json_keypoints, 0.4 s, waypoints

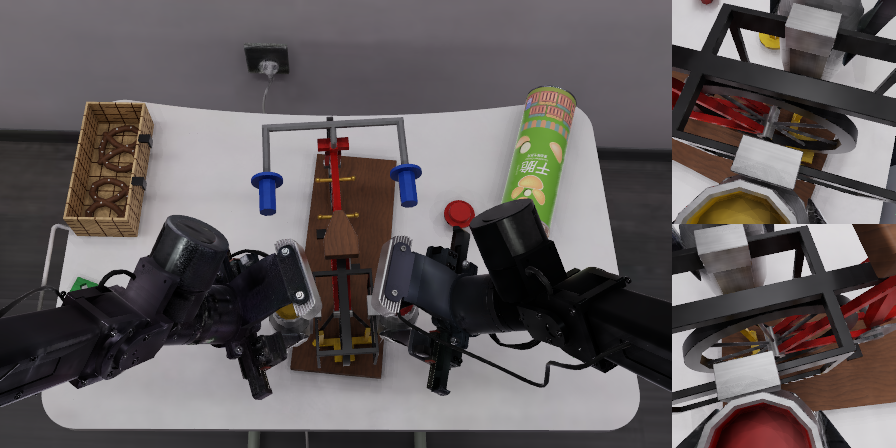R 243 -65 117, 15 68 -72, 98 -21 0, 47. L 238 48 118, 22 -65 -73, -95 -32 -1, 48. Camera 2 0 866, 42 0 -91, 0 -100 0
{"right": {"points": [224.9, -146.8, 203.2, 210.3, -58.0, 116.9, 276.2, -72.5, 117.2]}, "left": {"points": [211.7, 125.8, 205.7, 206.1, 37.3, 118.0, 270.3, 58.7, 118.4]}}

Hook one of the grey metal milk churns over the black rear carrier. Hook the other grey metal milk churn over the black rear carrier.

{"right": {"points": [226.1, -146.6, 205.7, 202.6, -55.8, 119.3, 286.8, -74.3, 120.0]}, "left": {"points": [211.1, 124.7, 207.2, 196.8, 33.8, 118.8, 278.7, 61.2, 119.6]}}
